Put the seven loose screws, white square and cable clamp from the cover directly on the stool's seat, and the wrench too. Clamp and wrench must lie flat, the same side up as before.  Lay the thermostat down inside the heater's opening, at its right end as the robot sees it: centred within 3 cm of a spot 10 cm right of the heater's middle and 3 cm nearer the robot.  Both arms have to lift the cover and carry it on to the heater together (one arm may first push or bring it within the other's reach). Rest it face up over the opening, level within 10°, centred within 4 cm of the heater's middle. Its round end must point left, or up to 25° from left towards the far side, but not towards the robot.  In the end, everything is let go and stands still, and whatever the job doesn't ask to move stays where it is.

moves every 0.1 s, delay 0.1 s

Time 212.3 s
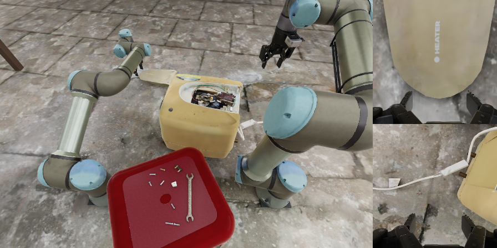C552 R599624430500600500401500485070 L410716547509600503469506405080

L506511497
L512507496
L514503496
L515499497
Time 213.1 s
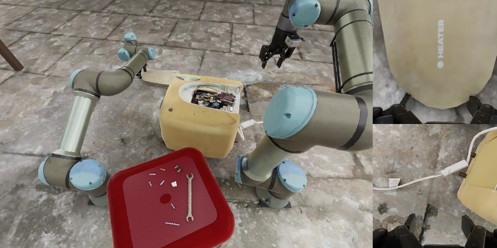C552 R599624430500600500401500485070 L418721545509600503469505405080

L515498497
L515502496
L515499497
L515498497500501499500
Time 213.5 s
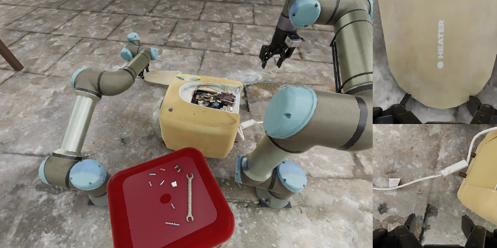C552 R599624430500600500401500485070 L423721544509600502469504405080

L515498497
L516499496
L515499497500501499500
L515498497
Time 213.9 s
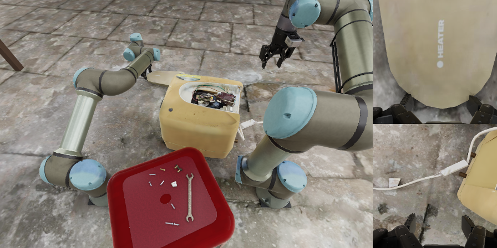C552 R599624430500600500401500485070 L428721543509600501468504405080

L516498497499501498500
L516499496499501498500
L515499496499501497500
L515501496499501497500
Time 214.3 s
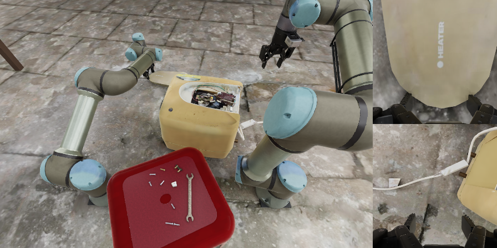C552 R599624430500600500401500485070 L433720542512599501467504406080

L515499497
L515498497499501498500
L516499496498501498500
L515499496498501498500
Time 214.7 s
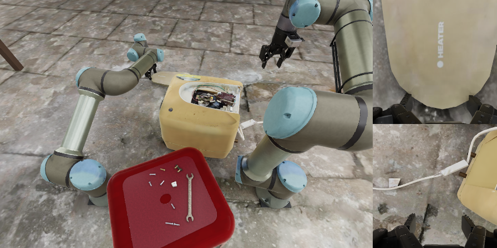C552 R599624430500600500401500485070 L438720540514599499466504406080

L515502496499501498500
L515502496499501498500
L515502496499501497500
L515498496499500497500
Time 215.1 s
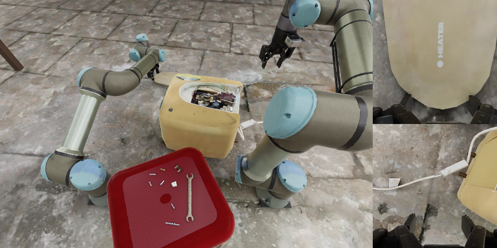C552 R599624430500600500401500485070 L443720539517599498465504406080

L516501495498500498500
L515501495498501498500
L515499497
L515502496499501498500
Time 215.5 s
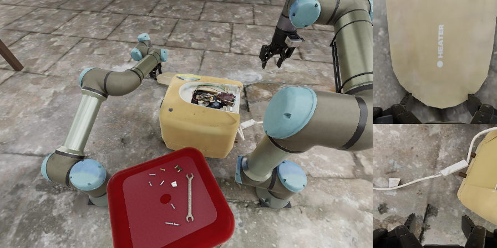C552 R599624430500600500401500485070 L448720538520598496464503407080

L515502496499501498500
L515502495498501497500
L515502495498501497500
L515502496
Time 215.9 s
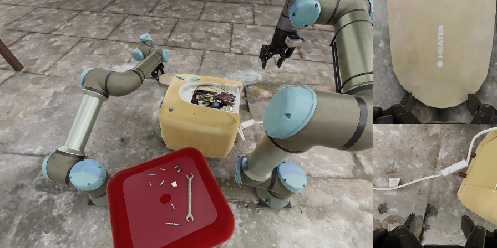C552 R599624430500600500401500485070 L453720536523597494463503407080

L515502496499500498500
L516502496499501498500
L515502495
L515501495498501498500
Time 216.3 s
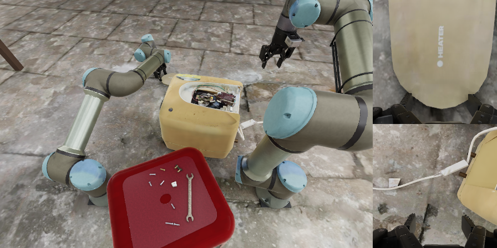C552 R599624430500600500401500485070 L459720535525597493463503407080

L515502495498501498500
L515500496498501497500
L515502495
L515501495499500498500
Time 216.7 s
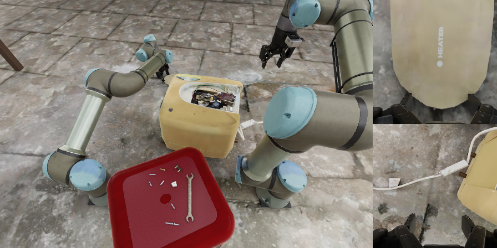C552 R599624430500600500401500485070 L464720534528596491462502408080

L515502495499500498500
L515499496498501497500
L515499495498501498500
L515501496499501498500
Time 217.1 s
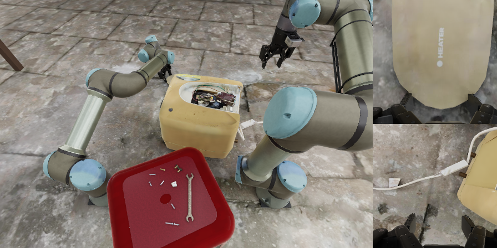C552 R599624430500600500401500485070 L469720532530595489461502408080

L514502495499501498500
L515500495
L515499495498501498500
L515502495
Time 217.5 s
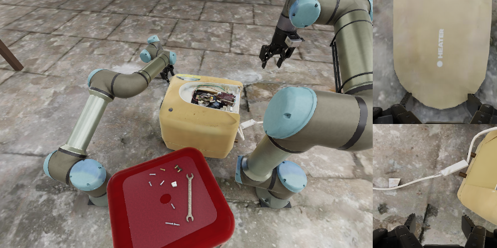C552 R599624430500600500401500485070 L474720531532594488460502408080

L515500495498501497500
L514502494
L515502495498501497500
L515502495
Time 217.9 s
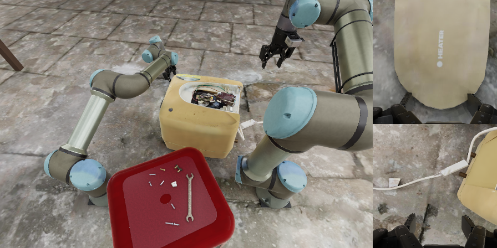C552 R599624430500600500401500485070 L479720529535593486460501409080

L515502495498500498500
L514502494499500498500
L515500495499501497500
L514501495
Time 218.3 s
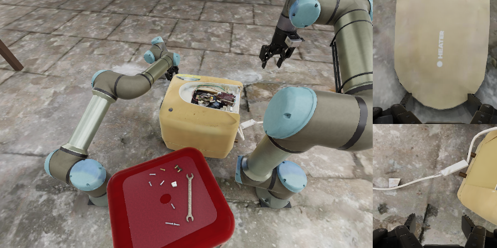C552 R599624430500600500401500485070 L484720527537591484459501409080

L515498496499501498500
L515502494498500498500
L515502494498500498500
L514502494498500498500
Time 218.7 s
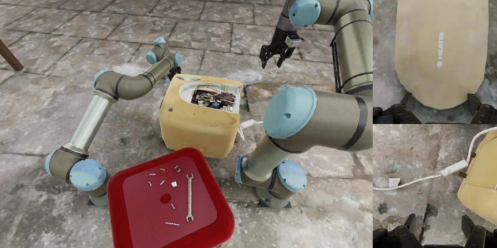C552 R599624430500600500401500485070 L489720526540590483459501409080

L514502494498501498500
L514502494
L513501494499501498500
L512502494
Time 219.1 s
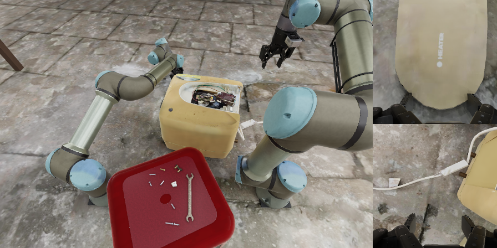C552 R599624430500600500401500485070 L494720524541589481458500409080

L512501494
L511498496
L510498496
L508499496
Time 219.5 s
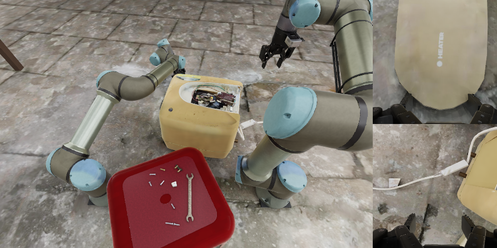C552 R599624430500600500401500485070 L497720522542588480458500409080

L508499496
L507499497
L507498498
L506499498
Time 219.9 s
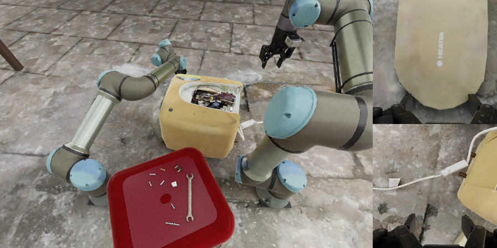C552 R599624430500600500401500485070 L500721521542588480458500409080

L505498498
L505499498
L505499498
L505499498
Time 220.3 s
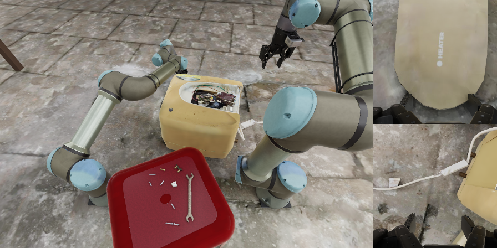C552 R599624430500600500401500485070 L501721521542588480458500409080

L504499498
L504499498
L503498498
L503498499
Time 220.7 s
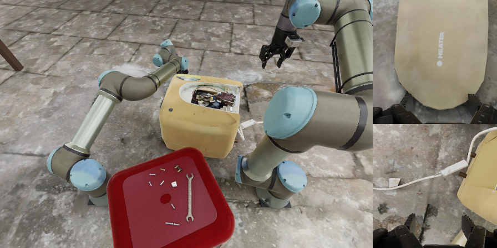C552 R599624430500600500401500485070 L503721520542588480458500409080

L503499499
L504499499
L504499498
L504499498
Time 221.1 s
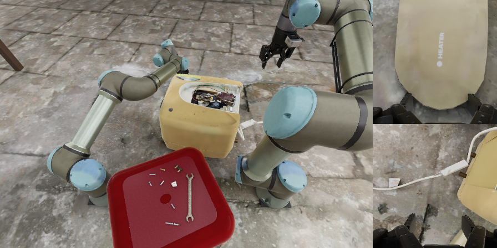C552 R599624430500600500401500485070 L503720520542588480458500409080

L503500498
L503499498
L503499498
L503498499
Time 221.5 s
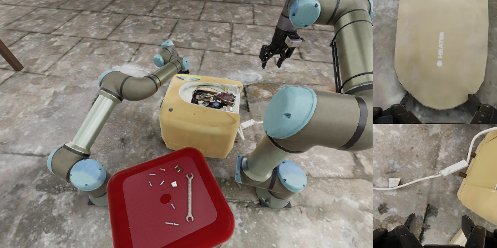C552 R599624430500600500401500485070 L504721519542588480458500409080

L502499499
L501499500
L501499500
hold
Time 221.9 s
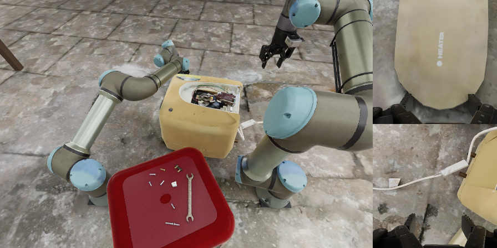C552 R599624430500600500401500485070 L505720519542588480458500409080

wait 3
R500501502
R498504509500503501500
R496510519499508503500
R493515530499513505500
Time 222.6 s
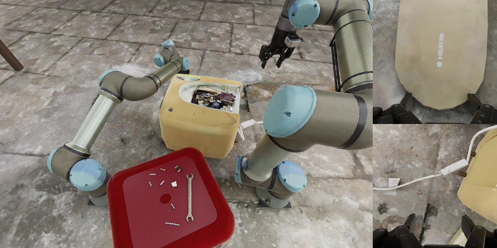C552 R599625432499600499401499487070 L505720519542588480458500409080

R491521539498516507500
R488526546497519508500
R486533552495522509500
R485539556493525510500
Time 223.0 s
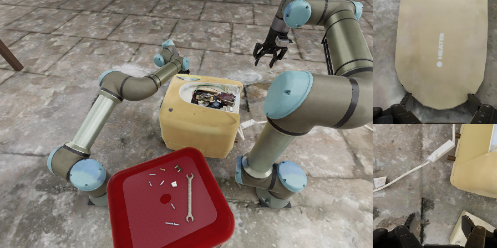C552 R595633446490599497401490508070 L505720519542588480458500409080

R483545559492527510500
R481550560491529511500
R479555560490530510500
R479560559488530510500
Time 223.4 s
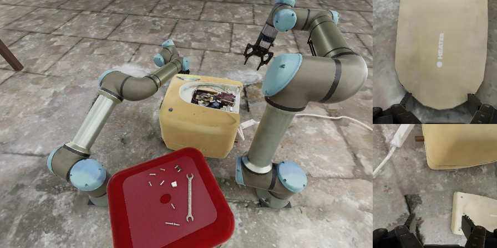C552 R589649467475597493412480543070 L505720519542588480458500409080

R478563556486529509500
R478564551486529509500
R478564546485528509500
R478563541485526508500
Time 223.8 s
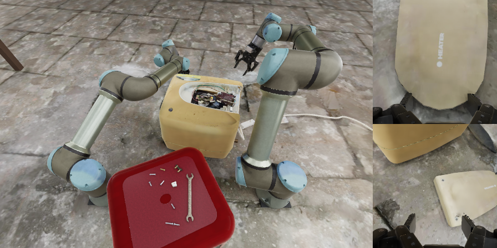C552 R582672487461591489437481575070 L505720519542588480458500409080

R479561536485523507500
R481556530486521506500
R484549524488518505500
R486540519490515504500
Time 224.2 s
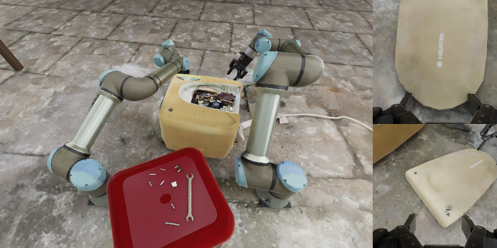C552 R575693500449585486463493593070 L505720519542588480458500409080

R489531513492510503500
R493519508495506502500
R497509503498503501500
R498502501
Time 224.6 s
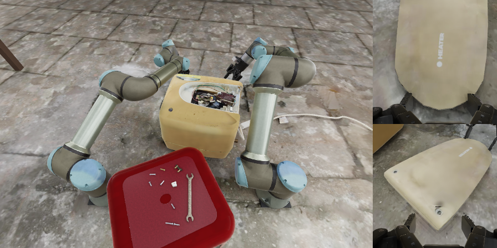C552 R572704504444582485475500597070 L505720519542588480458500409080

hold
hold
hold
R498504499
R497510499
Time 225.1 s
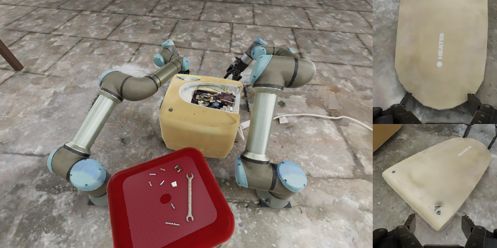C552 R571704504444582486475500597070 L505720519542588480458500409080

R496514498
R496514498
R497514497500499500500
R497512498
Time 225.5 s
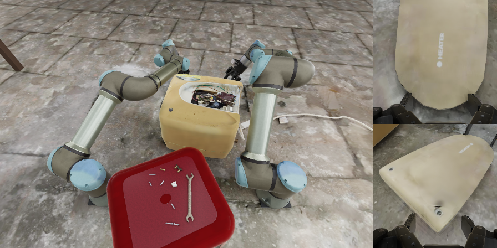C552 R570708504444582486475500597070 L505720519542588480458500409080

R497512498
R498510498
R498509498
R497508498
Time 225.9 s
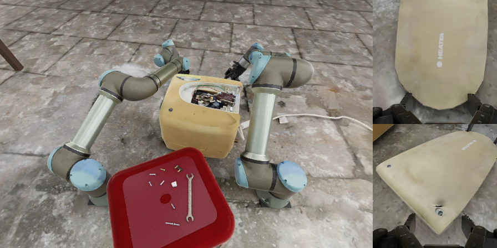C552 R569711503444582486475499597070 L505720519542588480458500409080

R497508498
R497508498
R497507499
R497507499
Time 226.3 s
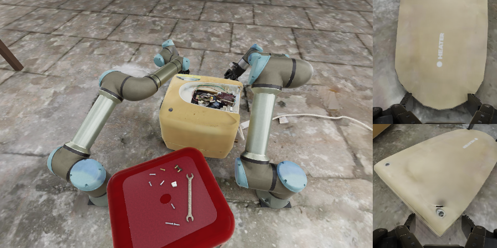C552 R568713503445582486475499597070 L505720519542588480458500409080

R498506499
R498506499
R498506499
R498505499
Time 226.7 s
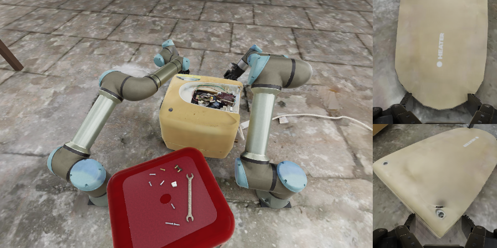C552 R568715503445582486475499597070 L505720519542588480458500409080

R498505498
R498505498
R498505498
R498504499
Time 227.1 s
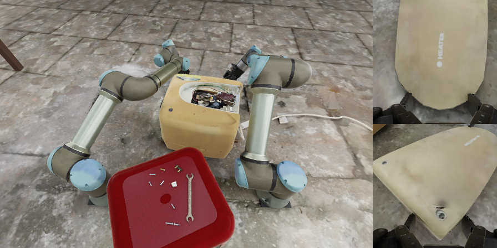C552 R567716503445582486475499597070 L505720519542588480458500409080

R498505499
R499504499
R499504499 L501500499
R498502499 L502500499
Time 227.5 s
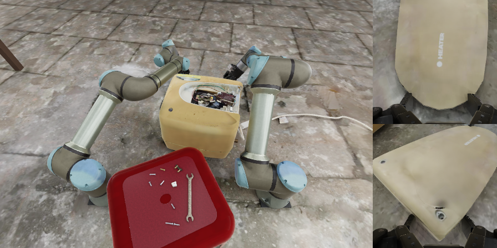C552 R567716503445582486475499597070 L505720519542588480458500409080

R498502499 L502500499
R498502500 L503499500
R497502500 L504499499
R497502500 L504499499
R497502499 L503499499
R497502499 L503498499
R497502499 L503498499
R497502499 L503498499
R497502499 L503498499
R497502499 L503498499
R497502499 L503498499
R497502499 L503498499
R497502499 L503498499
R497502499 L503498499
R497502499 L503498499
R497502499 L503498499
R497502499499499500500 L504498499499502499500
R497502499 L504498499
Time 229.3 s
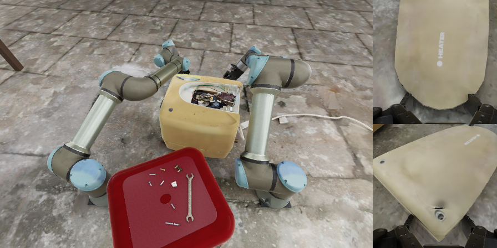C552 R567716503445582486475500597071 L505721519542589480458500409080

R497502499499498500500 L505499499500503499500
R497502500500498500500 L504499498500503500500
R496502500500497500500 L504499498500504500500
R496501500 L505499498500504500500
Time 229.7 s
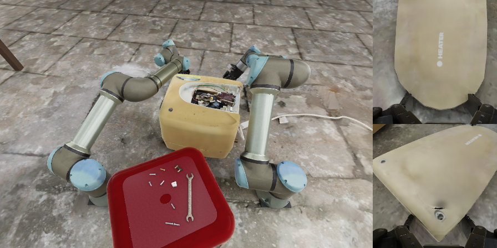C552 R567717503445582484473500596071 L505720519542588478455499411081

R497501499 L505499498
R497501499 L505499498
R497501499 L505499497
R497501500 L504499497
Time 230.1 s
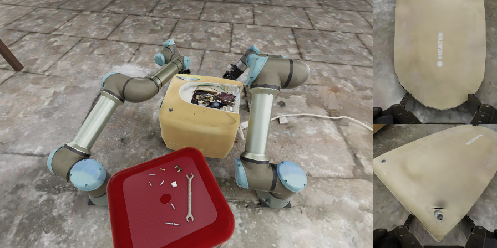C552 R567717503446582484472500596071 L505720519541588478453499412081

R497501500 L504499498
R497501500 L504499498
R497501499 L504499498
R497501500 L505499498
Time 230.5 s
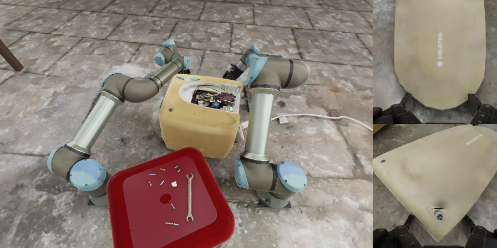C552 R567717503446582484472500596071 L505720519541588478453499412081

R497501500 L505499498
R497501500 L505499498
R497501500 L504499498
R497501500 L504499498
R497493500 L505491498
R497485500 L505483498
R496469498 L504466496
R496457498501499501500 L503454494500500499500
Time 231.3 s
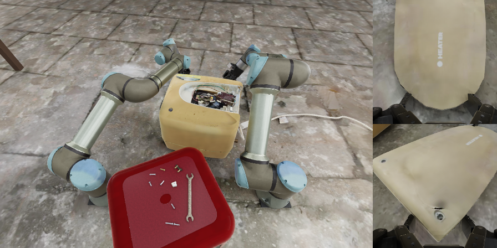C552 R567714502446582483472501596071 L505718519541588477453499412081

R494449494501497501500 L502445489500498499500
R494448493501496501500 L501445485
R493447490500496500500 L499444482501497499500
R492448489500497500500 L499444482501498499500
